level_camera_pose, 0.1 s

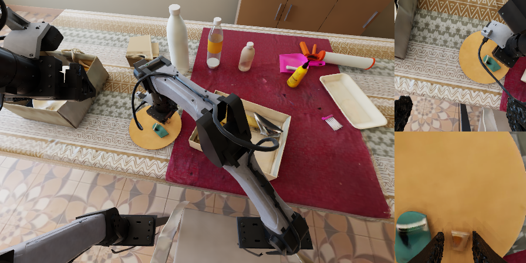R -128 534 333, -9 100 4, 57 2 82, 32. L -274 260 232, 2 90 45, 100 -1 -2, 94. Camera 556, 0 89 46, 100 0 0
R468634333491600504557502582032 L431565308502590545600499498094

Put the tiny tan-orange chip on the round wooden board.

R470620329490599507559500581032
